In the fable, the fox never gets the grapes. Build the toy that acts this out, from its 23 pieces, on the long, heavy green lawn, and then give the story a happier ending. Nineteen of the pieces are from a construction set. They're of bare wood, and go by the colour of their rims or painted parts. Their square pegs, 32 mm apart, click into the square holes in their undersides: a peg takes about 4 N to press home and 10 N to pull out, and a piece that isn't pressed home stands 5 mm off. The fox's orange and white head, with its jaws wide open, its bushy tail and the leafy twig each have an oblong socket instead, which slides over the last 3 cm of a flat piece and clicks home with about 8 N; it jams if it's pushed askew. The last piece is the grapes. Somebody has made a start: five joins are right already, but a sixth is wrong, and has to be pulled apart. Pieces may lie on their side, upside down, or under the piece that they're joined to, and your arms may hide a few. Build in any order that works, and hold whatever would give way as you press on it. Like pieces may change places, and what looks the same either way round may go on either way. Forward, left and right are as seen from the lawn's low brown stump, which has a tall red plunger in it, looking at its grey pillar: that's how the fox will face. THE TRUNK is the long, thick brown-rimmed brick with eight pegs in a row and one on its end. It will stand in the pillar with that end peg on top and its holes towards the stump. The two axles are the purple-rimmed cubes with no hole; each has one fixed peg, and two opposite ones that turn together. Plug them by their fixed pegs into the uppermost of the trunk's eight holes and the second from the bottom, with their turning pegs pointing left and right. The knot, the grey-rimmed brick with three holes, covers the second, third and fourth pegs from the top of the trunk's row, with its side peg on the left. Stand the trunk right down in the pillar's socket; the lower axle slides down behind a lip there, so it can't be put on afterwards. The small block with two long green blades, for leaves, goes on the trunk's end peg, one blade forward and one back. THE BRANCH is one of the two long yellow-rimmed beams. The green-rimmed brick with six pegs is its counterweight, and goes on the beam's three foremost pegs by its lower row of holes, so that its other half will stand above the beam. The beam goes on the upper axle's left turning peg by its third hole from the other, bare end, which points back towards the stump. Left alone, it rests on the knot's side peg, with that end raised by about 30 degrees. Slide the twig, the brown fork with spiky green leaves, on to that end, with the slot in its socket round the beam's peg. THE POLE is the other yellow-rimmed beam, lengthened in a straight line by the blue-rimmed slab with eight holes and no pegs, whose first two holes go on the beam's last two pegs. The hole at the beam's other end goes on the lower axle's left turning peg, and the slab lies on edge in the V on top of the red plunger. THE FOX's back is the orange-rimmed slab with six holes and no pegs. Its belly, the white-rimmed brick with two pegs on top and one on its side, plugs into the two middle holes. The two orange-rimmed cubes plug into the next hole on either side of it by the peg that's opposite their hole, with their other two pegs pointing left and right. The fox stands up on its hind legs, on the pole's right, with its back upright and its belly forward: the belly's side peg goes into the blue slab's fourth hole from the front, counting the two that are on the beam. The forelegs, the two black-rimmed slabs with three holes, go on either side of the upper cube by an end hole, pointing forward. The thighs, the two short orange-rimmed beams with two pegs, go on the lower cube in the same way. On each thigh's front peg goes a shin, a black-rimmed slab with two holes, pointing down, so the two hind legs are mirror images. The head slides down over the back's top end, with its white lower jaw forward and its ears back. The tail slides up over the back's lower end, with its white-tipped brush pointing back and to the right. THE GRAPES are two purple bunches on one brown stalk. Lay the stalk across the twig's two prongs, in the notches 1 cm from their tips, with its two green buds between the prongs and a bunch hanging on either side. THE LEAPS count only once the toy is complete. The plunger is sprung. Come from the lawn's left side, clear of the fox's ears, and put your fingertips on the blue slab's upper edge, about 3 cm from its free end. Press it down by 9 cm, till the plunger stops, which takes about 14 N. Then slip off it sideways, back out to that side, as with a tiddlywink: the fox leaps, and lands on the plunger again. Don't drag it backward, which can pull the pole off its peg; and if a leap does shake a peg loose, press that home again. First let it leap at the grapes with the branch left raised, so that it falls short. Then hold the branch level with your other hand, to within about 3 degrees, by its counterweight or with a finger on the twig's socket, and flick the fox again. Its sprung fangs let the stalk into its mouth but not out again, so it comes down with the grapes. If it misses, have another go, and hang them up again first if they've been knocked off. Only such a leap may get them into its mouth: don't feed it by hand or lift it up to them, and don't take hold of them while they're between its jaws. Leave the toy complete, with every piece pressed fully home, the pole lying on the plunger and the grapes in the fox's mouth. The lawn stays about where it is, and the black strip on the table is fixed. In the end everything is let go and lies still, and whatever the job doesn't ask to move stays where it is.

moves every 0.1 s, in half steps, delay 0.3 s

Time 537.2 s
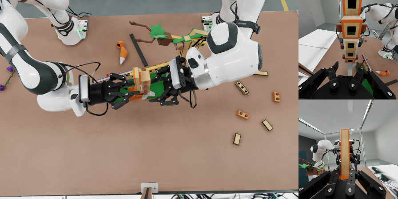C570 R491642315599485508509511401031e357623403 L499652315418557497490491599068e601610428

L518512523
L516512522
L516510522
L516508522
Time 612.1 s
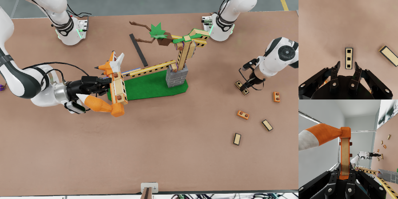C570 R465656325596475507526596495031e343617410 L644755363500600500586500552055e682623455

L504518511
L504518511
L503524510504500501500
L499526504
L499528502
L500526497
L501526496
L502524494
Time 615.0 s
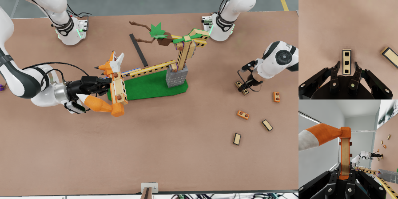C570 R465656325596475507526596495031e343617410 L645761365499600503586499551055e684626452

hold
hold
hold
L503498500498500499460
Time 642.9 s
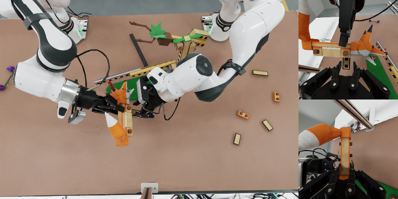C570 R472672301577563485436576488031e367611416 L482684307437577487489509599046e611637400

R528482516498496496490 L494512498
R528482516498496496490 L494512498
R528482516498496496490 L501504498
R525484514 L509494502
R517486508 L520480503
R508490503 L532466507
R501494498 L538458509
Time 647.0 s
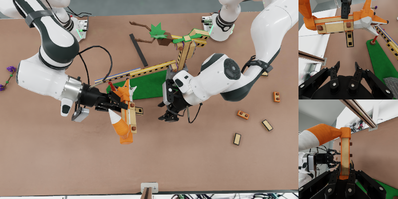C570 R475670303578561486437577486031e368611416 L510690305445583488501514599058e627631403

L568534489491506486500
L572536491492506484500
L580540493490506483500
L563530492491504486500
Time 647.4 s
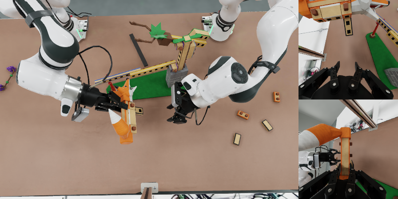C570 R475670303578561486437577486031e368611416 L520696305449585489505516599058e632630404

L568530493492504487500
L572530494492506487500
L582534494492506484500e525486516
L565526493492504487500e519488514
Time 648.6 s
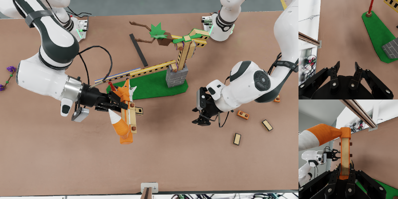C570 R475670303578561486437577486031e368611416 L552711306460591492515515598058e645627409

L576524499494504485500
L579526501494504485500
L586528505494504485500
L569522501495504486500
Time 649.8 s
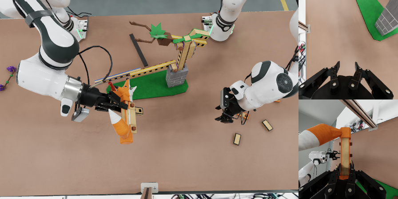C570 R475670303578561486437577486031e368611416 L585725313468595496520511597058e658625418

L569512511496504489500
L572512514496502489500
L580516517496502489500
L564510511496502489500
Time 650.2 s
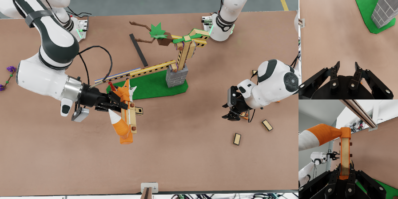C570 R475670303578561486437577486031e368611416 L596729317471596498522509597058e661624422

L566510515494502491500
L568510516494504491500
L576510522494504491500
L562506514494504491500
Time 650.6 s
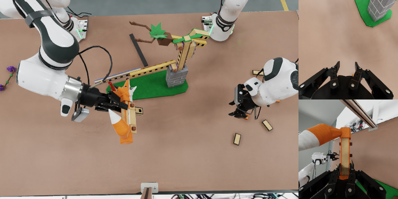C570 R475670303578561486437577486031e368611416 L606732322473596500522507597058e664622426

L564506518494502491500
L566506519494502491500
L574508525494502491500
L561504515494502491500
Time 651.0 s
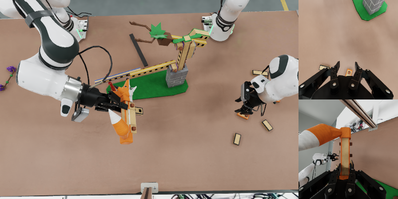C570 R475670303578561486437577486031e368611416 L617735327474597502523505597058e667621431

L563504519494502491500
L565504523494502491500
L573506529494504491500
L560502520494504491500
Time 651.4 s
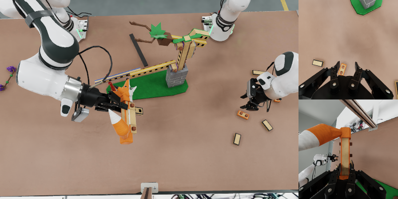C570 R475670303578561486437577486031e368611416 L626738333475597503522502597058e670620436

L562502524494502491500
L562502527494502491500
L569504534494502491500
L560500523494502491500
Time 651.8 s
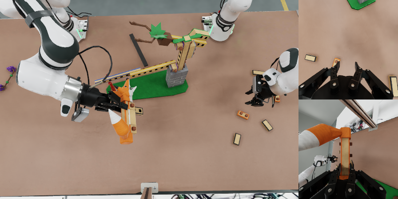C570 R475670303578561486437577486031e368611416 L635740340475597505522501597058e673619441

L562500527494502491500
L562500531494502491500
L567502537494502491500e491478543
L557500527493502490500
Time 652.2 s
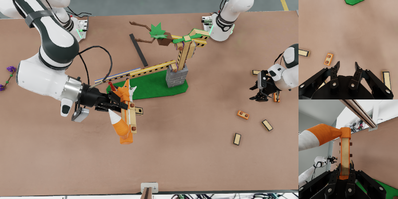C570 R475670303578561486437577486031e368611416 L644742348475596506521499598058e674618447

L557500530493502490500
L557498535493502492500
L562500541493500492500
L551496528493500492500
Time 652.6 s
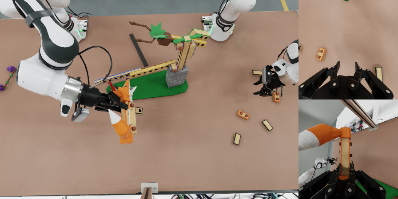C570 R475670303578561486437577486031e368611416 L651744356474596507521498598058e675616453

L552498531493500492500
L551498535493500492500
L557498545493500492500
L548496529492500491500
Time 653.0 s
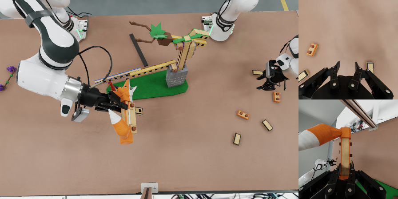C570 R475670303578561486437577486031e368611416 L659746366474596508520497598058e675615460

L549496534492500491500
L549498539492500491500
L549498544492500491500
L542496524492500491500
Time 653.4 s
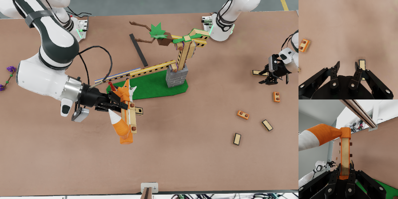C570 R475670303578561486437577486031e368611416 L665747376472596509518496598058e675613467

L536502519492500491500
L532504511492502491500
L530506510493502490500
L531506506491502488500
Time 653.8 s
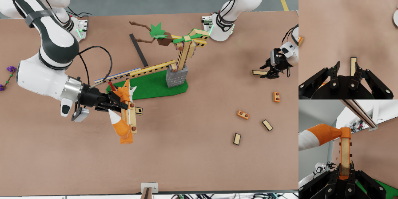C570 R475670303578561486437577486031e368611416 L669748385471595508516497599058e673612474

L533504502492502487500
L532506494492504487500
L530508487492506487500
L526512482492506487500
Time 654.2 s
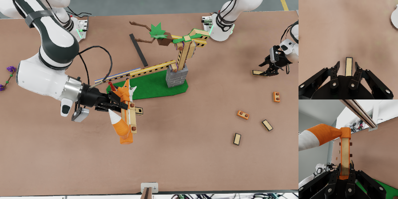C570 R475670303578561486437577486031e368611416 L670750391469595507514497599058e673612478

L527516480492506487500
L526518479492506487500
L525514476492506487500
L525508474492506487500
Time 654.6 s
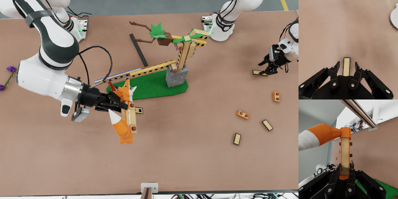C570 R475670303578561486437577486031e368611416 L670752393469595506513498599058e673612479

L524504471492506487500
L526500469494506488500
L527500470495506486500
L527500470495506486500
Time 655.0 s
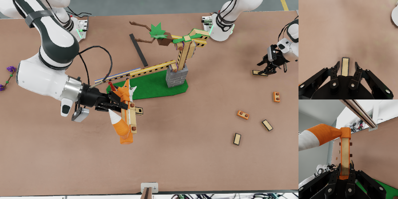C570 R475670303578561486437577486031e368611416 L670754394469595506513498599058e673612479

L527500470495506486500
L529500472495504486500
L529500472494504488500
L529500472494504488500
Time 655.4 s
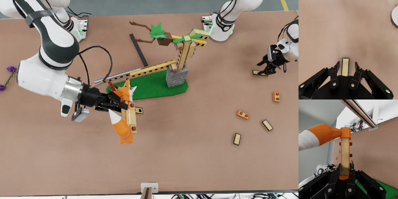C570 R475670303578561486437577486031e368611416 L670754394469595506514498599058e673612478

L530498470492504487500
L528498469492504487500
L528498469494504485500
L527498470495506486500
L529498472495506486500
L529498472495506486500
L529498472495504486500
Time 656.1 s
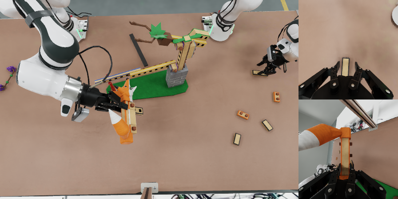C570 R475670303578561486437577486031e368611416 L670754394469595506514498599058e673612478

L529498472495504486500
L529498472495504486500
L529498472495504486500
L529498472495504486500
L525498476496504489500
L519498482499502492500
L514498488
L510498493
L509498494
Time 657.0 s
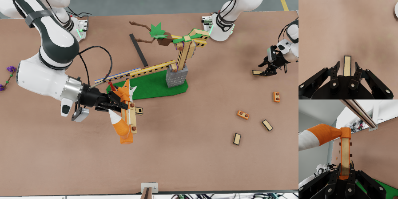C570 R475670303578561486437577486031e368611416 L672754392473596505516500599058e673612477

L508500496
L506500495
L506500495
L506498495
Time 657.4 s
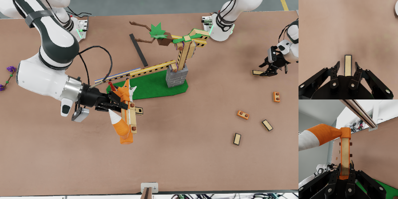C570 R475670303578561486437577486031e368611416 L673754391474596505517500599058e673612476

L506498495
L506498495
L506498495
L506498495
L505498494
L504500495
L501500496
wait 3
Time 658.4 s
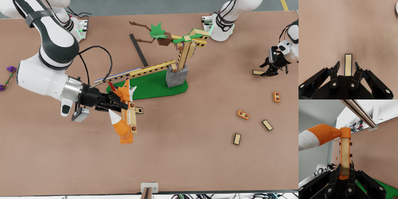C570 R475670303578561486437577486031e368611416 L674754391475597505516499599058e673612476

L499510502
L498520506
L496518505
L493520502
L490518500
L487520500
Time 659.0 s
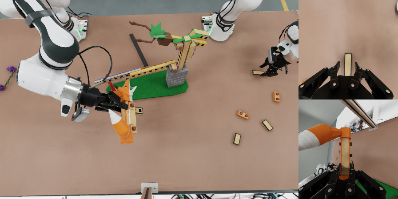C570 R475670303578561486437577486031e368611416 L674755391475597505516499599058e673612476

L486520499
L483520500
L481522498
L481518498
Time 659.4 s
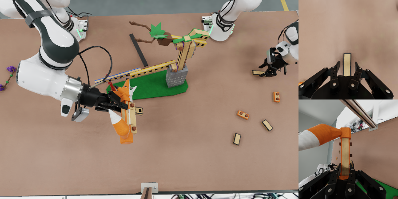C570 R475670303578561486437577486031e368611416 L674757392476597505516498599058e674613474

L481512498496500505500
L482508497496500505500
L484506498496500505500
L483506500498500506500
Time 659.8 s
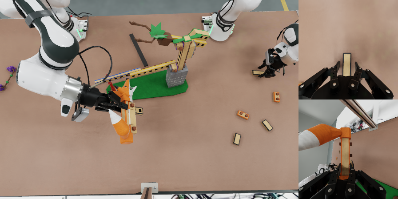C570 R475670303578561486437577486031e368611416 L674760392477597506516498599058e675613472

L483506500498498506500
L483506500498498506500
L483506500497500508500
L481506498497500508500
L481506498497500508500
L481506498497500508500
L481506498497500508500
L481506498497500508500
L481504498496500505500
L486504499
L492502501
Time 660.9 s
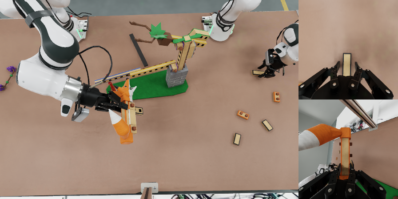C570 R475670303578561486437577486031e368611416 L674760392477597506516498599058e675614472

hold
hold
hold
L499500502499500502460
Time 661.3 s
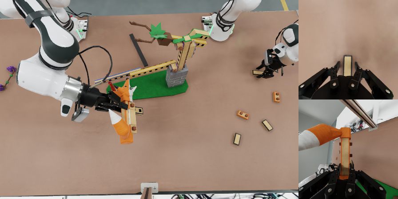C570 R475670303578561486437577486031e368611416 L672761391475597505516499599058e676615473

L500500503499500502460
L500498503500500500460
L500498503500500500460
L500498503500500500470
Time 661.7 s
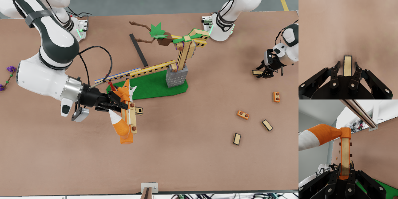C570 R475670303578561486437577486031e368611416 L672761391475597505516500599048e676615473

L500498503500500500470
L500498503500500500470
hold
hold
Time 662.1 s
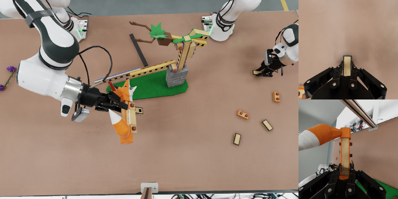C570 R475670303578561486437577486031e368611416 L672761391475597505516500599031e676615473

hold
hold
hold
hold
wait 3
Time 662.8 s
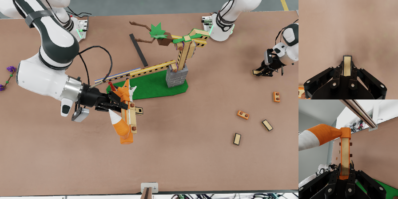C570 R475670303578561486437577486031e368611416 L672761392475597505516500599031e676615473

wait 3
L500486500
L498472499
L496454499
L490444503500498503490
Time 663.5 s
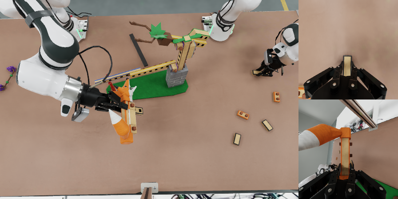C570 R475670303578561486437577486031e368611416 L672761391475597504516500599031e676614474

L460434493502496507490
L433428483503496510490
L415436477504496511490
L409448472504496511490
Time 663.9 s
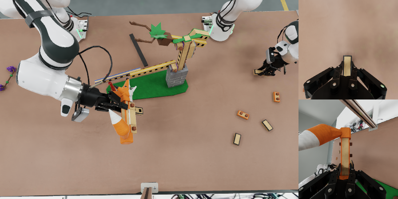C570 R475670303578561486437577486031e368611416 L671754389475597503517502599031e674613477

L409458472506494512490
L430470480504494511490
L431470479504492511490
L426466472503492512490
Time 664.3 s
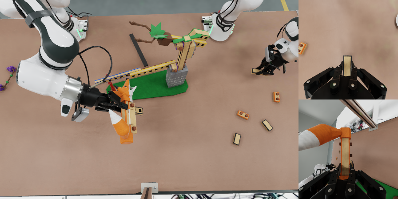C570 R475670303578561486437577486031e368611416 L661745385472596502517503599031e670611480

L415460467504492515490
L426466472504492515490
L421464469504492515490
L415462467502492517490
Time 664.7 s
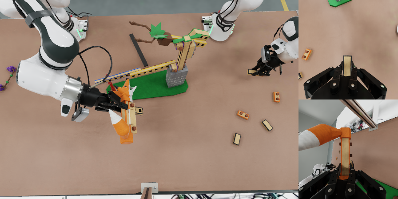C570 R475670303578561486437577486031e368611416 L652741381470595502515503599031e669610479

L404456461501494518490
L418462469502494517490
L417460468502494517490
L415458467504494518490
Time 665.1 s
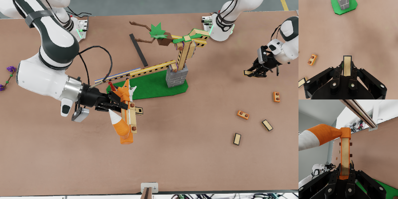C570 R475670303578561486437577486031e368611416 L642736377467594501514504599031e669609478

L407452461504494518490
L423458465504494515490
L423456460504494515490e519512474
L419454457504492515490e517512470
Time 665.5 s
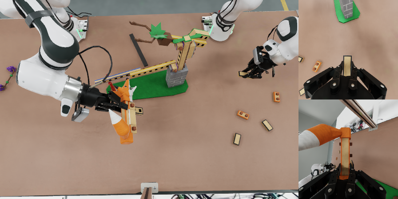C570 R475670303578561486437577486031e368611416 L632732373463593500513505599031e670610476

L410448453502492517490
L423454460502494517490
L421452459502494517490
L418452456502494517490
